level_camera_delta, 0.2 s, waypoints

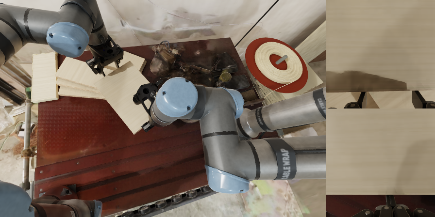R 34 566 152, -8 99 9, 76 0 65, 0. L -158 574 373, 8 99 -10, -76 0 -65, 67. Camera 748, 11 93 34, 99 -12 0

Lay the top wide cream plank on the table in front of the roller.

R499502479500503501499 L510503477500503499499
